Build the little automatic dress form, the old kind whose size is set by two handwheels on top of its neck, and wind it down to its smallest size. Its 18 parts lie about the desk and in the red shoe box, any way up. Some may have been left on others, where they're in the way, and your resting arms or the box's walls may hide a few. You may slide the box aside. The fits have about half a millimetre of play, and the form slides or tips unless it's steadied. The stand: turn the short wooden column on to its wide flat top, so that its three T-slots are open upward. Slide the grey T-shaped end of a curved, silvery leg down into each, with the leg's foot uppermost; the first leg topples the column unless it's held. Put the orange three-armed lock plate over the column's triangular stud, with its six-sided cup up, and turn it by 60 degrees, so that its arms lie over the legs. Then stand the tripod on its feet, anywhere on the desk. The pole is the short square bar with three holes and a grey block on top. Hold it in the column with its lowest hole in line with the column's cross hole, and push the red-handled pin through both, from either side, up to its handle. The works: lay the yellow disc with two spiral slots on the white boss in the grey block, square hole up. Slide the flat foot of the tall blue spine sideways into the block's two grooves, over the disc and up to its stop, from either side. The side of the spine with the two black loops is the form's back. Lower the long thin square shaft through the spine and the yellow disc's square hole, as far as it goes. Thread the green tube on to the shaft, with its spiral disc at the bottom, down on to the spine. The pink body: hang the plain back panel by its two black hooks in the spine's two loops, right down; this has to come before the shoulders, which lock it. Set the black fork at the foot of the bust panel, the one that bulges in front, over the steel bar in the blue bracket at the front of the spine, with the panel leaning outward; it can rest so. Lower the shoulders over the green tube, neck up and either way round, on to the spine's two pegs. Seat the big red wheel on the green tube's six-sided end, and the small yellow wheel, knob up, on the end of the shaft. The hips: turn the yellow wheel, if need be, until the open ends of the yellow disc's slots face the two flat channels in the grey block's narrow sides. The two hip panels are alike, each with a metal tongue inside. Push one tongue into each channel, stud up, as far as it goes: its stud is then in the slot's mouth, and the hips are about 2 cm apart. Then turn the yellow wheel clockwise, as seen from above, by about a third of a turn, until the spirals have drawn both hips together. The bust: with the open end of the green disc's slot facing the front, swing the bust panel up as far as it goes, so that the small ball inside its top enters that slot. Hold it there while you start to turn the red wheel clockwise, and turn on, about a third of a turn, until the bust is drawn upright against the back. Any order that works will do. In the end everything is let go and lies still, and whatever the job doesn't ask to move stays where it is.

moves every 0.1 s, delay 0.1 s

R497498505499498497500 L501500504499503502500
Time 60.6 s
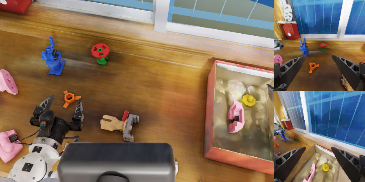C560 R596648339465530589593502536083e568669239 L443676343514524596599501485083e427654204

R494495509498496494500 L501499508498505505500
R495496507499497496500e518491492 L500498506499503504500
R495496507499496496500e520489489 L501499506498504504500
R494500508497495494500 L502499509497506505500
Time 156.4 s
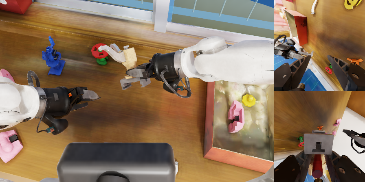C560 R493664362417552521450448431030e588583301 L467664335560571537426567492055e392559274

L514507497490491500500
L514506496491493500500
L513507496491492500500
L513507496491491500500
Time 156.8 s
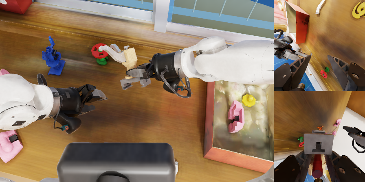C560 R494664362417552521449448431030e588583301 L472666335555576534428564474055e394560279

L513506495491492499500
L513506495492492500500
L513507495492491500500
L513507494491491500500
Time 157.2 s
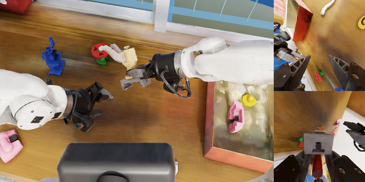C560 R494664362417552521449448431030e588583301 L477669334551580532434560456055e396561284

L512507494492491500500
L513506495493491500500
L513507493492491500500
L508504495495495501500
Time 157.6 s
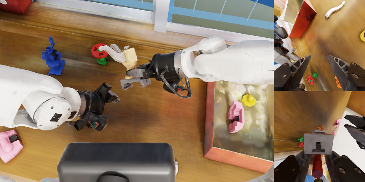C560 R494664362417552521449448431030e588583301 L482672331547583530441554440055e400562290

L507504496495495501500
L510505495494492500500
L512506494493491500500
L509504496496494500500
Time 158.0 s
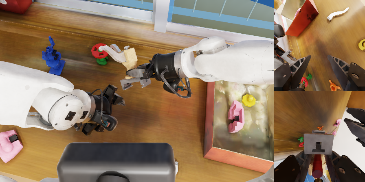C560 R494664362417552521449448431030e588583301 L485674329543586527448548429055e403564295

L509503496496494500500
L510505494494492501500
L512506494494491501500
L509504496496494500500
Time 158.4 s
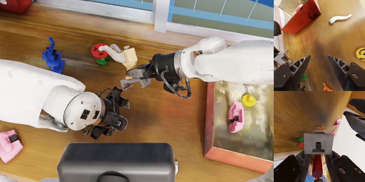C560 R494664362417552521449448431030e588583301 L489676327539589525456541420055e406566300

L509504495496494500500
L510505494495491501500
L512505492495491501500
L510504495496493500500
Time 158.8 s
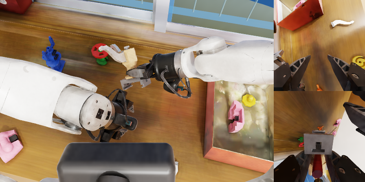C560 R494664362417552521449448431030e588583301 L492678324535591523466535413055e410569304

L509504494496493500500
L510505493495492501500
L512506492495492501500
L510504495497493500500
